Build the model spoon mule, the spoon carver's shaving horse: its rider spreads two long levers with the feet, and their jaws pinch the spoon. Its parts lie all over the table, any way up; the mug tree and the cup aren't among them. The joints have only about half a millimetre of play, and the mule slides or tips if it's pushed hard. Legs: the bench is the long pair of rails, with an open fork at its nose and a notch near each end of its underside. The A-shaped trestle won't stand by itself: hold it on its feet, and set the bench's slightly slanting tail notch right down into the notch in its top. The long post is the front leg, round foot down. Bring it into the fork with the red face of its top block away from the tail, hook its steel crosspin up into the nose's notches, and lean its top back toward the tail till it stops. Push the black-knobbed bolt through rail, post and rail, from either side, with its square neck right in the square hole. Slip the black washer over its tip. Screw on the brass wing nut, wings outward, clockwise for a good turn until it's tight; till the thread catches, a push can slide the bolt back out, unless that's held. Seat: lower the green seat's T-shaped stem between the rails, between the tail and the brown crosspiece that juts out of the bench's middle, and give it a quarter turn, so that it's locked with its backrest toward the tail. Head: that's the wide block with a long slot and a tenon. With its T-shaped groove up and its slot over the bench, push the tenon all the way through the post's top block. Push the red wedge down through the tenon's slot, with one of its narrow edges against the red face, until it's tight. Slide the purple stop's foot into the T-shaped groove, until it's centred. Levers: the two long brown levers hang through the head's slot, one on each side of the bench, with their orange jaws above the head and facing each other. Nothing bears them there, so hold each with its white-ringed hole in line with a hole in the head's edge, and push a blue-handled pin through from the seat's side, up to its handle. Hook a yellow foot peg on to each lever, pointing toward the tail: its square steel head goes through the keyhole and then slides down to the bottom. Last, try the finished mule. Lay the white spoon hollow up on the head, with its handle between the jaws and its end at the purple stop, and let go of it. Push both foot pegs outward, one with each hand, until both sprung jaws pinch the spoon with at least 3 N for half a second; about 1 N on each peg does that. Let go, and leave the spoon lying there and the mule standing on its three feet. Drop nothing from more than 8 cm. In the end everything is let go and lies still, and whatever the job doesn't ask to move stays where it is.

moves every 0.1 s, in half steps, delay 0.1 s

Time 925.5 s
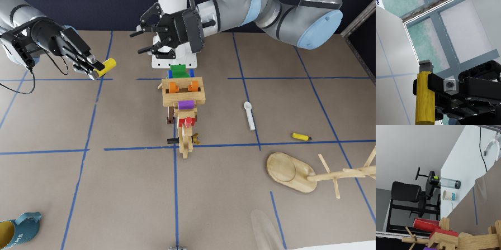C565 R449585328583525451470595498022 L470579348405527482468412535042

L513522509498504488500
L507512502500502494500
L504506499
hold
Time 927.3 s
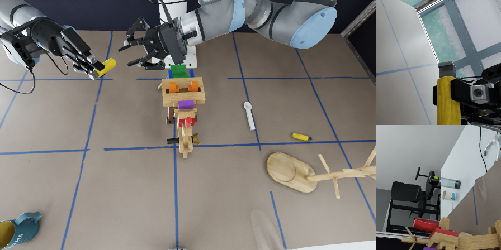C565 R449585328583525451470595498022 L458585341407534485463415536042

L440512474
L467506489
L484504496
L492502500
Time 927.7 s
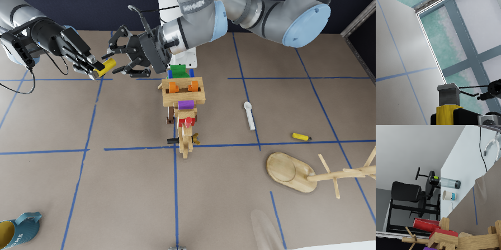C565 R449585328583525451470595498022 L450587336407534485463415536042

L495502504
L497502503
L499502502
L499500502
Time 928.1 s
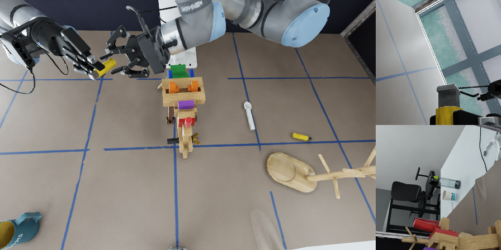C565 R449585328583525451470595498022 L449587336407534485463415536042

hold
hold
L502500499500502500460
L502500499500502500460
L502500499500502500460
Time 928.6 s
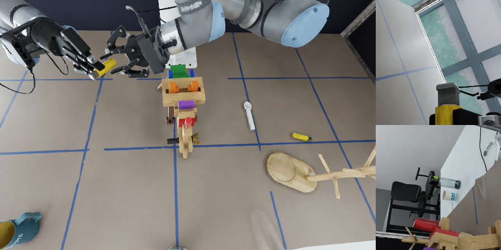C565 R449585328583525451470595498022 L448587336407534485463415536042

hold
L503500497499500498466
L503498495500500500477
L503498495500498500478
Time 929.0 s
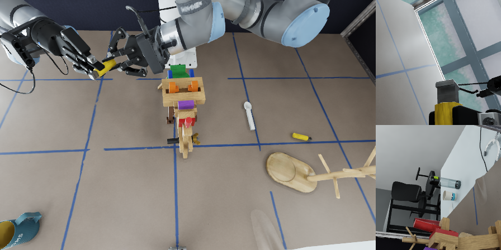C565 R449585328584525451470595498022 L448587337407534486463415537023

L501498496500498500478
L501498496
L501498496
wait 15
R501500502500500500520
R501500502500500500520
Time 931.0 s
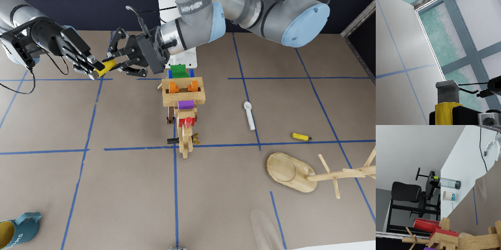C565 R449585328583525451470595498022 L449587337407534486463415537023

R501500502500500500520
R501500502500500500520
R500498500500500500511
hold
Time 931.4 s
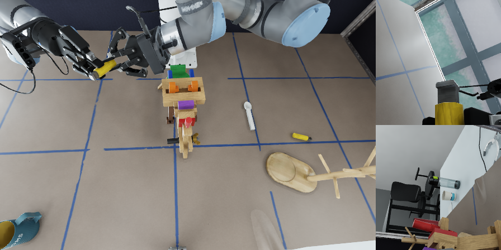C565 R449586328583525451470595498042 L449587336407534485463415537023

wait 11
R477496513
R427484541
R379466571
R369460579
R396466564
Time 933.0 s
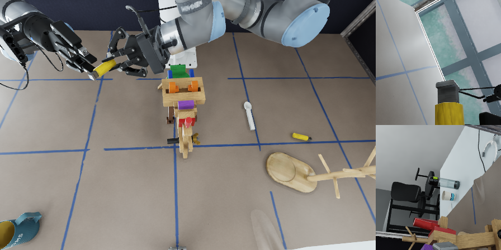C565 R442584332583525451470595498042 L449587336407534485463415536023

R432474543
R463484523
R483492511
R492496507
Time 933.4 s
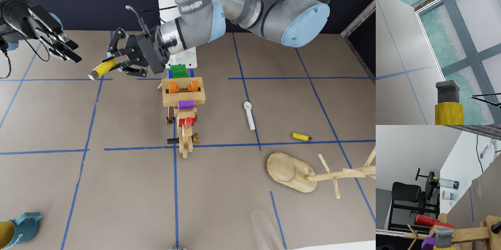C565 R432580338583525451470595498042 L449587336407534485463415536023

R497498503
hold
hold
hold
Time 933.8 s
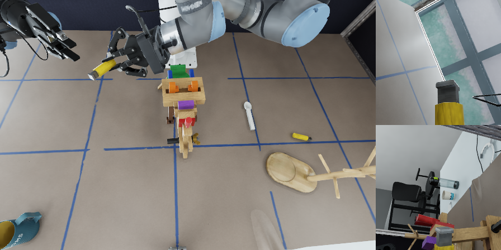C565 R431580339583525451470595498042 L449587336407534485463415536023

hold
L509498503502498499490
L532494509506488500490
L568484519515476500490
L611476530523462501490
L649468539528452502490
L680460544530444504490
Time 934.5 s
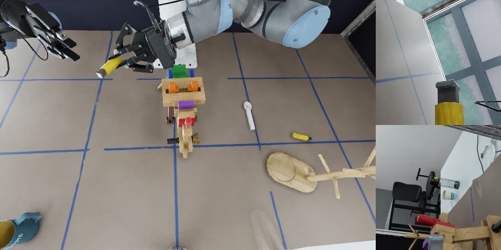C565 R431580339583525451470595498042 L455585338409535479460413529023

L693456547530444504490
L686458545526448505490
L653466536520460504490
L605478525513472502490
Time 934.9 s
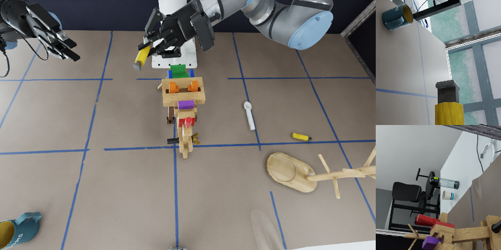C565 R432580339583525451470595498042 L477580343415537463457410509023

L565488516509484502490
L534496509504492501490
L518500505
L509500503
